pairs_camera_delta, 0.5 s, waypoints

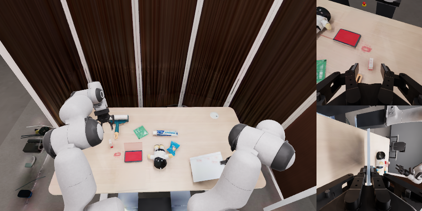R 414 366 1058, -92 29 25, -38 -61 -70, 7. L -351 165 1146, 19 95 25, -92 26 -30, 49. Camera 1128, 3 -67 -74

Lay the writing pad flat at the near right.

R: position x=-1 y=-2 z=-2 rotation rx=+0.2 ry=+0.8 rz=+0.1 grip=-7 | L: position x=-10 y=+15 z=+22 rotation rx=+0.5 ry=+1.0 rz=+0.5 grip=+1
